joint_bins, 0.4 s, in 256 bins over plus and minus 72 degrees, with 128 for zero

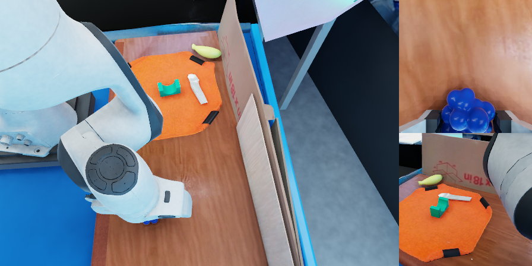R joints -42 23 1 -159 10 182 -89, 264 -246 12, 1 0 -100, 99 -11 1, 47. Camera 367 -372 631, 4 46 -89, 100 -7 1

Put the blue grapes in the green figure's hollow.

153 103 112 117 126 114 151 139
